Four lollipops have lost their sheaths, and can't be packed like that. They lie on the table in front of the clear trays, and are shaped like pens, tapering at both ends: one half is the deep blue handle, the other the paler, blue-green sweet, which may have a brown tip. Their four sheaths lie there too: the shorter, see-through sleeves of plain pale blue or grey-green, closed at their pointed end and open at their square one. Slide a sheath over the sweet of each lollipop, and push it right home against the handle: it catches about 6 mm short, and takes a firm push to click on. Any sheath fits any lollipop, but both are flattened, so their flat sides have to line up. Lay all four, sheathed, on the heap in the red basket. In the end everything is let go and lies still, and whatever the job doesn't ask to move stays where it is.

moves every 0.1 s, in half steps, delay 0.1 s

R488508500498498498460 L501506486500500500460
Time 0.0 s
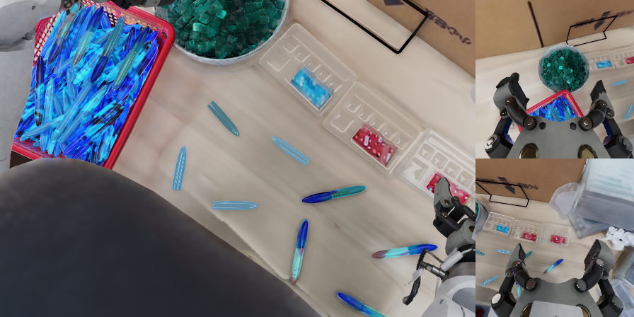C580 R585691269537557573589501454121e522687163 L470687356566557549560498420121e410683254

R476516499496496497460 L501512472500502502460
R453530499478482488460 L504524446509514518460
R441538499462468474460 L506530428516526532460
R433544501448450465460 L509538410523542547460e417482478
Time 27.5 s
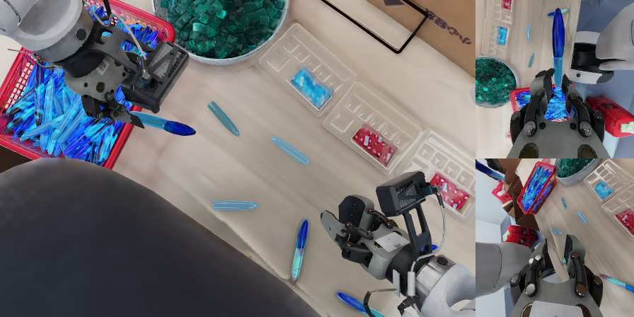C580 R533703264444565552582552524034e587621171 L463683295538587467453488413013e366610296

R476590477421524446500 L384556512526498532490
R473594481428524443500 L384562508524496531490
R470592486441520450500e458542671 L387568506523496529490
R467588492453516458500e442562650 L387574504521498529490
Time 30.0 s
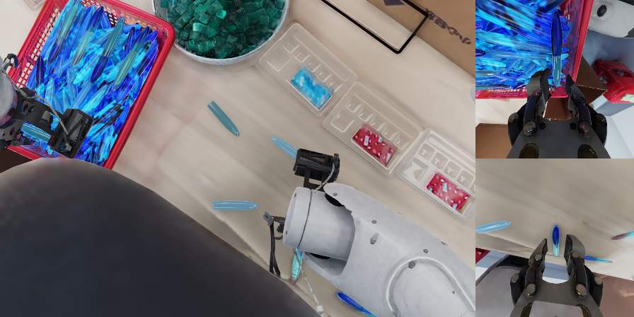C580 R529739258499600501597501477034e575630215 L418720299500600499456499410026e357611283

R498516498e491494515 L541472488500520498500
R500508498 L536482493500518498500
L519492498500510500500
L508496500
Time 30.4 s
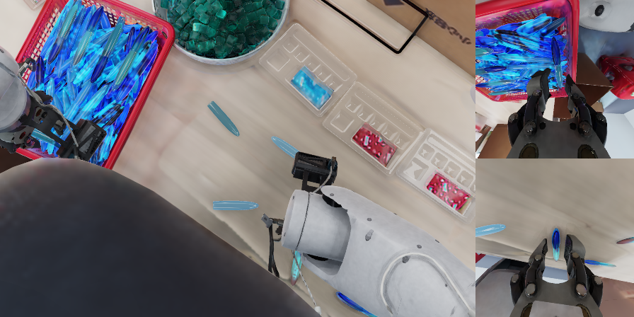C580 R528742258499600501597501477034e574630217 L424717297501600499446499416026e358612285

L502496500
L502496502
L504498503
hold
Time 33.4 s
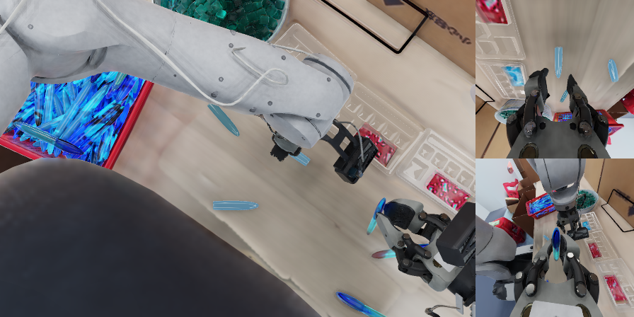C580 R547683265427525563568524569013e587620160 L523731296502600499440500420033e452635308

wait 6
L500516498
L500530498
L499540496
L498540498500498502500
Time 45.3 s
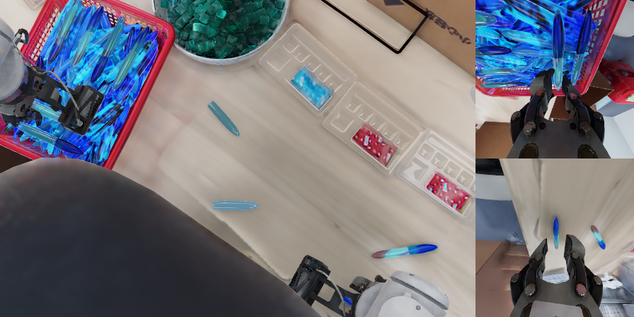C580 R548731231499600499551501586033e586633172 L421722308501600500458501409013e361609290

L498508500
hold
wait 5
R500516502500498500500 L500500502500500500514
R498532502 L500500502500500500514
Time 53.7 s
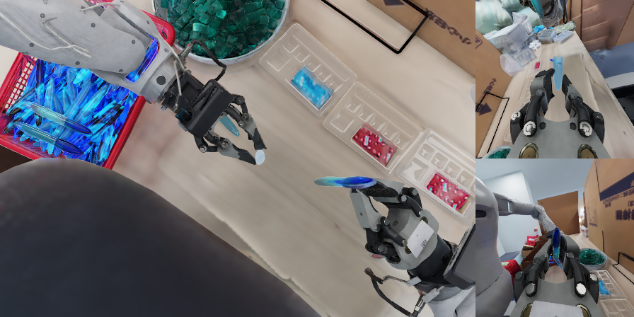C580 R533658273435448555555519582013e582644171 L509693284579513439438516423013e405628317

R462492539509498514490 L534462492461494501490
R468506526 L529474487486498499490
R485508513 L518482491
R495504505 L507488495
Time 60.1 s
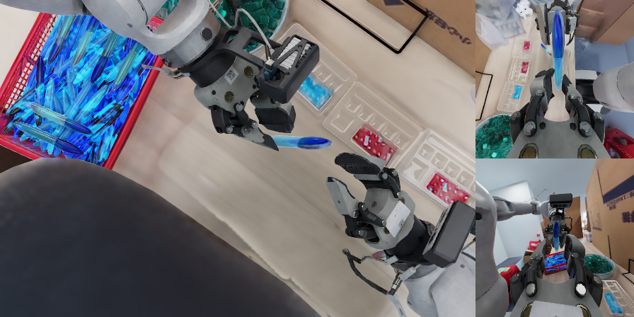C580 R532663273432454557555519581033e582644172 L509668286562556445444482419013e396607315

R569548440466504436500 L390524554515496517490
R573546437465502430500 L384530553520496522490e413512456
R571544438465500428500 L384534551521496527490e421516454
R569542440465496428500 L385538545523496529490
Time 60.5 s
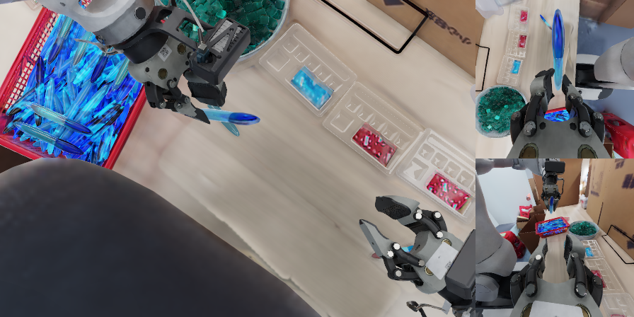C580 R544675261421508561562511578033e583630155 L486676296551573455448484416013e380608308

R566540442466494432500 L386542543525496529490
R561532451476494446500 L386546539525498529490
R551528457481494460500 L387550537526496532490
R535522468487496473500 L389556535526496532490
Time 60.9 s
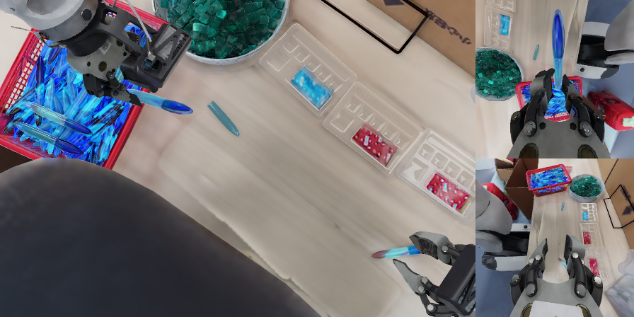C580 R555684250431551551560503580033e581623146 L462686304533590472453490412013e369610300

R522512480492498486500 L392560534526496532490
R510504490497498495500 L392568530525496529490
R506498499 L393574526521496529490
R504496503 L398584523517496526490
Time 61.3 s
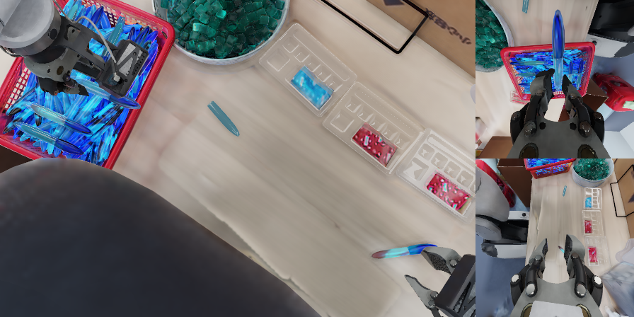C580 R558686247433557548559502580033e581621144 L441700312513599491456497410013e363612293

L406590520516498523490
L428588513509498514490
L447584508504498509490
L469564504
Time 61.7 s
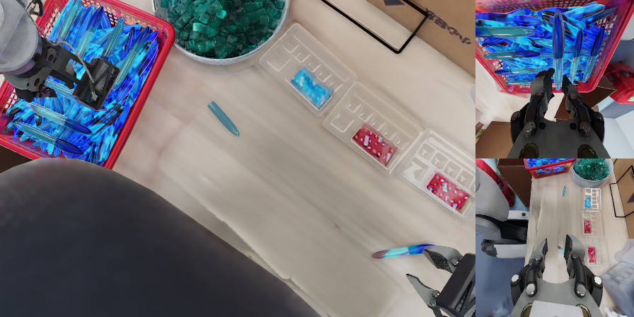C580 R558686247433557548559502580033e581621145 L427717316503600500457501410013e363612292

L484546499
L494524499
L496508499
hold
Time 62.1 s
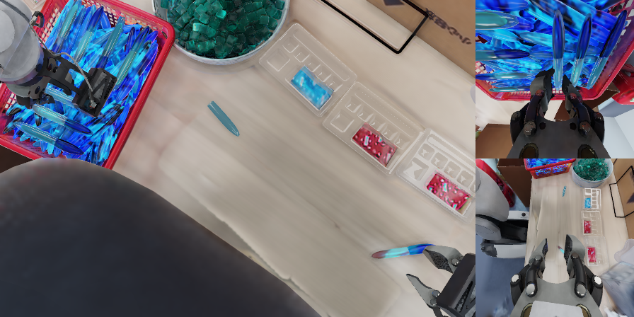C580 R558686247433557548559502580033e581621145 L425723315501600499457500410013e365613295

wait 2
R506510501498502500500 L500500502500498500514
R511520504496504499500 L500500502500498500514
R517536505479516504500 L506484501500498500512
R521546506462526507500 L512468500500496500500
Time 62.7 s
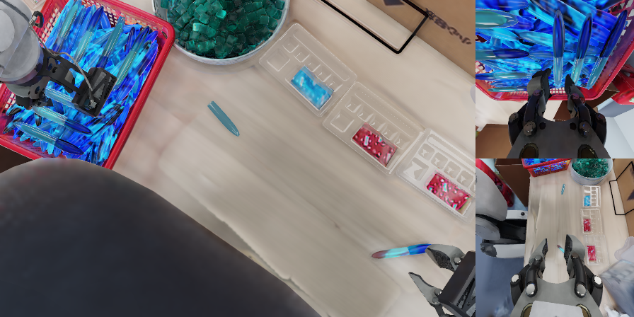C580 R560689248435559548564508577033e582620147 L425723315500600499458499409026e365613295

R523552507446540508500 L545458497500470498500
R525554509435550508500 L573456494500446498500
R521552506433558507500 L594466490500430498500
R521548508436562506500 L602478489500416498500
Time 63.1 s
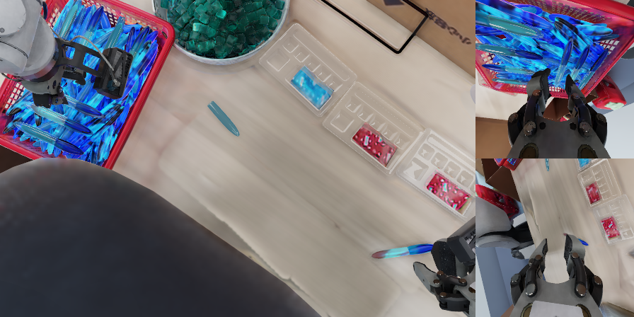C580 R567701249448575541584538538033e585619154 L437715315502600500495500400026e370612300

R517546505440564505500 L598490487500412500500
R517546505443568501500 L592498489500410502500
R515544505445572498500 L588506489498406500500e567534542
R513544505450572496500 L588508489500406500500e559550530
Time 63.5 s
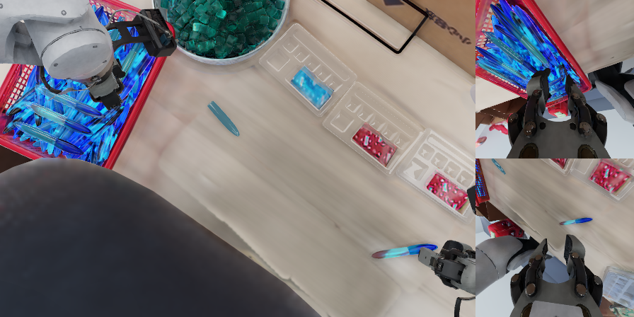C580 R572710250466590528587542473033e587619163 L456714314501600502561501420026e384614311

R509542504460566496500e506520544 L585512484498406498500
R509538506467558493500e503528537 L587514484498406498500
R503528505476542495500 L584520486498404500500e636426545
R499520506486530497500 L585522504503382507500e641444538
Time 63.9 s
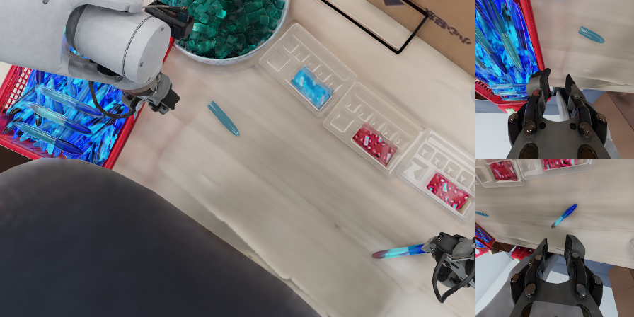C580 R575718250480597516567526430033e588621170 L472716309505600497591494459026e397619316

R499510504494516499500 L593534516506356513500e655470530
R496504501 L601548516504334519500e669494523
L597566517505328525500e675516512
L588584517504326533500e677538502
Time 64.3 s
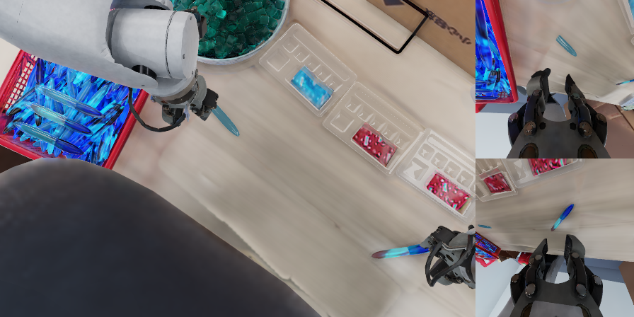C580 R575719250482597515562524425033e588622172 L488719308515599496599485499026e410617319

L556590515501344537500e654550495
L523594507499368538500e627556488
L496574499499406536500e590546489
L485544491499450526500e551528490
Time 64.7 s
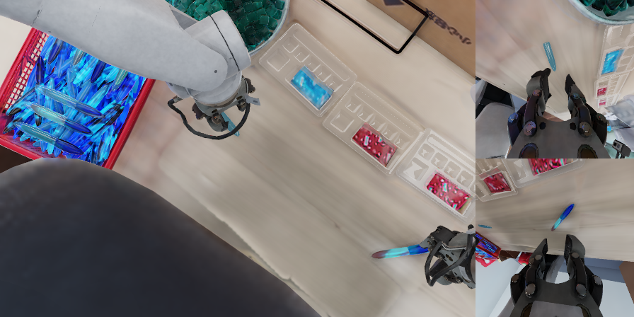C580 R575719250481597515562524425033e588622172 L495730310502600502579497561026e425622319

L497514493499490506500
L500500502
hold
hold
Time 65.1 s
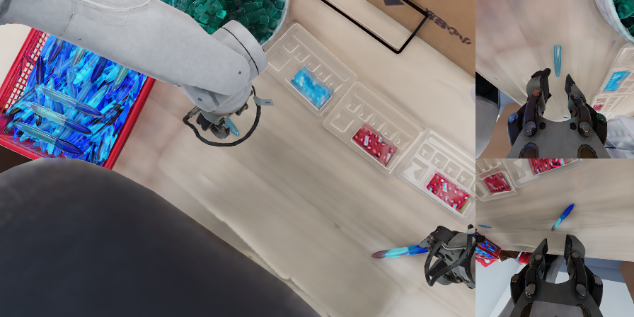C580 R575719250481597515562524425033e588622172 L494732309500600501576499565026e430625318

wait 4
L500516502500500502508
L499532504500498502508
L497540504500498500505
L495542503
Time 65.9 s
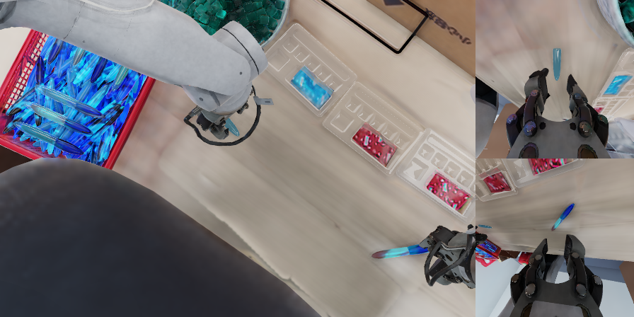C580 R575719250481597515562524425033e588622172 L494736310500600501575499566033e431627318

L496534501
L498526498
L500516498
L500510498
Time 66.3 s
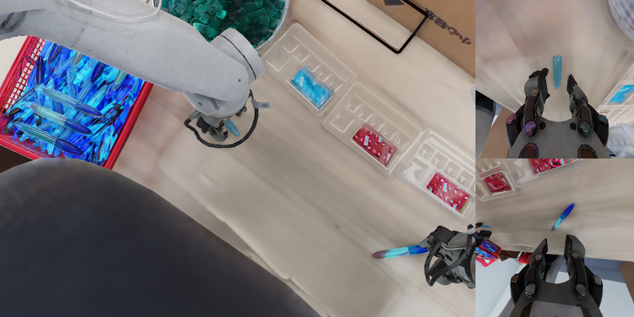C580 R575719250481597515562524425033e588622172 L494742310500600501575499566033e432630317

L500504500
hold
hold
hold
L498502500500502502467
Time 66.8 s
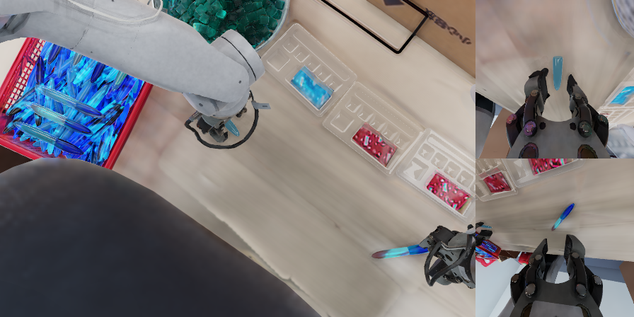C580 R575719250481597515562524425033e588622172 L494742310500600501575500566033e432630317

L500502500500502502467
L500500500500500500479
L500500500500500500488
L500500500500500500488
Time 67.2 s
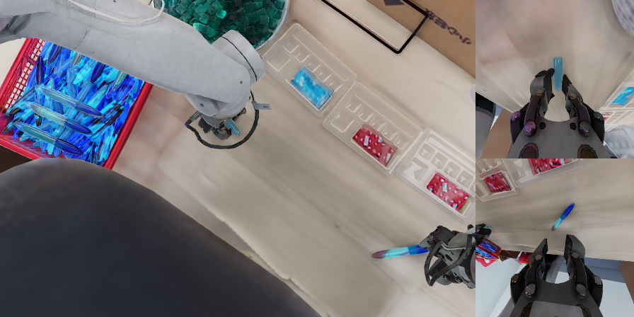C580 R575719250481597515562524425033e588622172 L494742310499600501576500565013e432630317

L498500500500500500488
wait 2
L500486502
L500472500
L502440502
L504418501
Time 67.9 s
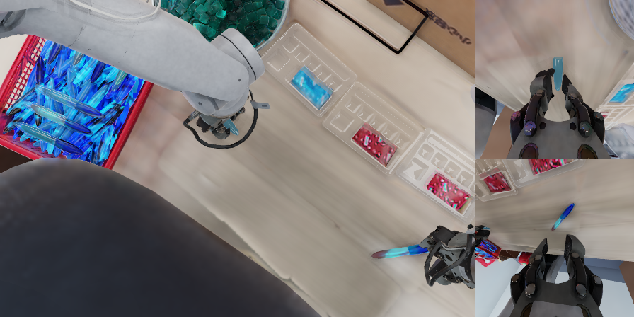C580 R575719250481597515562524425033e588622172 L493737310498600501576501565013e431627318

L507426503
L507448503
L502476500
L504490503e492504500
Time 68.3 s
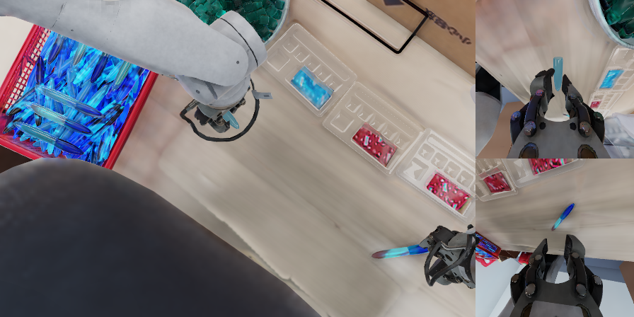C580 R575719250481597515562524425033e588622172 L494726310499600501576500565013e428622319

hold
hold
hold
hold
